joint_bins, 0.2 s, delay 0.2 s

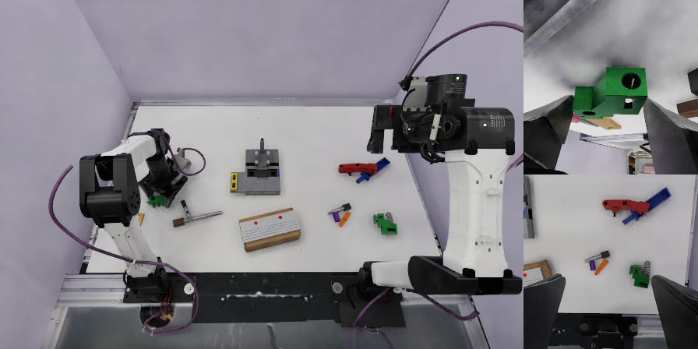R joints -1 80 111 -82 0 -3, 277 -307 343, 63 -1 -78, 0 -100 1, 90. L joints 2 113 75 -60 -5 32, 289 356 21, -15 8 -98, -49 -87 0, 76. Camera -109 13 853, 51 -1 -86, -1 -100 1

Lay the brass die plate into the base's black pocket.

128 128 128 128 128 128 253 127 128 137 120 128 127 214
